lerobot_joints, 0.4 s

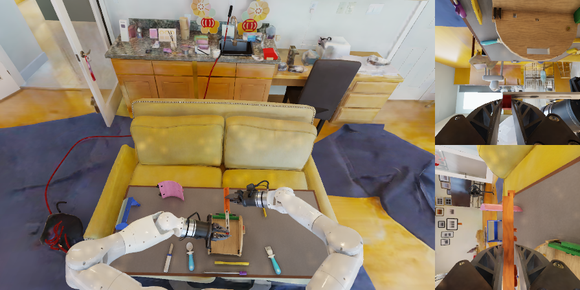R joints -2 -46 -27 -77 153 37 15, 517 -4 404, 20 88 -43, 0 -43 -90, 12. L joints 6 -22 25 -111 116 11 36, 335 -4 418, 4 -94 -34, 100 5 -2, 9. Camera -59 54 1451, 67 1 -74, 5 -100 3
{"right_j1.pos": -1.5, "right_j2.pos": -45.9, "right_j3.pos": -27.1, "right_j4.pos": -77.0, "right_j5.pos": 153.0, "right_j6.pos": 37.2, "right_j7.pos": 15.5, "right_grip.pos": 14, "left_j1.pos": 6.0, "left_j2.pos": -22.3, "left_j3.pos": 24.6, "left_j4.pos": -110.7, "left_j5.pos": 116.2, "left_j6.pos": 11.3, "left_j7.pos": 36.5, "left_grip.pos": 11}

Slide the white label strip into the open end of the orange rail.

{"right_j1.pos": -1.5, "right_j2.pos": -46.0, "right_j3.pos": -27.1, "right_j4.pos": -76.8, "right_j5.pos": 153.1, "right_j6.pos": 37.0, "right_j7.pos": 15.4, "right_grip.pos": 0, "left_j1.pos": 5.8, "left_j2.pos": -28.5, "left_j3.pos": 23.0, "left_j4.pos": -100.7, "left_j5.pos": 112.3, "left_j6.pos": 12.1, "left_j7.pos": 41.0, "left_grip.pos": 0}
